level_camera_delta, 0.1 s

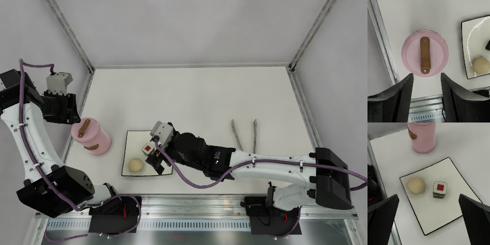R -115 623 257, -87 28 41, 42 -1 91, 86. L -411 590 364, 10 85 52, 99 -1 -17, 39. Camera 846, -2 87 50, 100 3 0

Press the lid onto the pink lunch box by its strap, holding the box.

R535497491498505497501 L500498501502500500501
